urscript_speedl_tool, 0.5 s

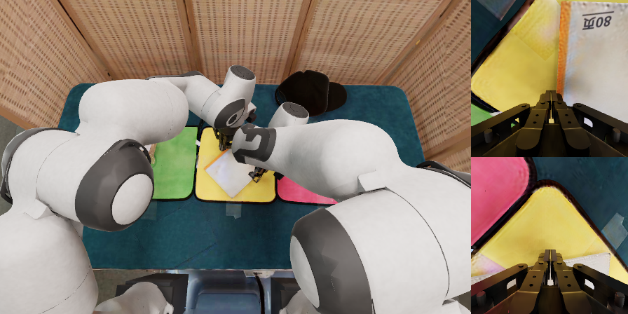R 76 856 245, -23 94 -27, -69 -35 -63, 1. L -46 854 363, -20 95 -24, 70 -3 -72, 1. Camera 882, 0 94 35, 100 0 0

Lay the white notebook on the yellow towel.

speedl(in_tool([0.054, -0.009, 0.008, 0.00, 0.01, 0.00]), a=5) # right
rq_move(255) # right
speedl(in_tool([0.000, -0.018, -0.016, 0.00, 0.00, 0.00]), a=5) # left
rq_move(254) # left
